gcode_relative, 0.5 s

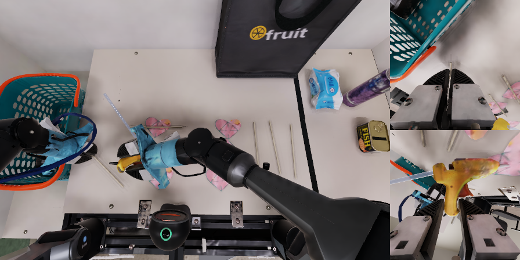R 191 160 108, -5 82 -56, -80 -37 -47, 32. L 225 311 30, 0 0 -100, 75 -66 0, 3. Camera 143 -25 585, 28 1 -96, 1 -100 -1

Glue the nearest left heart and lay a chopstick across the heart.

T1 G91 G1 X0.0 Y0.0 Z0.0 A0.0 B0.0 C0.0 S0.0
T2 G91 G1 X0.0 Y0.8 Z-0.3 A0.0 B0.0 C0.0 S0.0
